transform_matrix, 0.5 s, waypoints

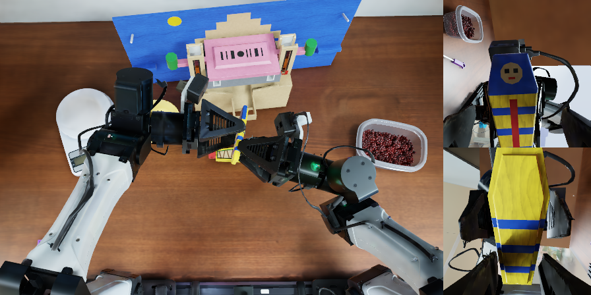R 247 7 285, 25 96 16, 5 15 -99, 31. L 279 22 292, -2 -99 -13, -6 -12 99, 78. Camera 29 38 895, 35 1 -94, -1 -100 -1
right matrix: 0.968 0.046 0.247 0.247 -0.251 0.153 0.956 0.007 0.006 -0.987 0.159 0.285; gripper: 0.031
left matrix: 0.998 -0.061 -0.021 0.279 -0.028 -0.124 -0.992 0.022 0.058 0.990 -0.125 0.292; gripper: 0.078

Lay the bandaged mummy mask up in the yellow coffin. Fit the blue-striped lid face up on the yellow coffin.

right matrix: 0.968 0.045 0.247 0.247 -0.251 0.152 0.956 0.007 0.005 -0.987 0.159 0.285; gripper: 0.000
left matrix: 1.000 -0.018 0.014 0.286 0.011 -0.142 -0.990 0.018 0.020 0.990 -0.142 0.289
